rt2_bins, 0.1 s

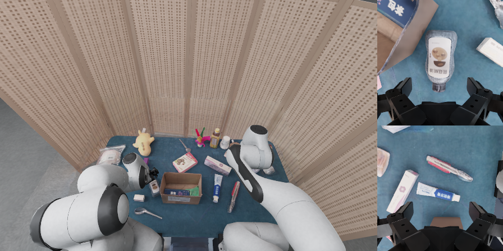R 329 -259 314, -2 0 -100, -100 2 2, 85. L 339 267 110, 9 -14 -99, -50 85 -17, 85. Camera -97 47 1138, 67 -2 -75, 0 -100 3

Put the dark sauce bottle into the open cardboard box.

0 128 128 128 128 128 128 0 129 127 125 128 128 128 0
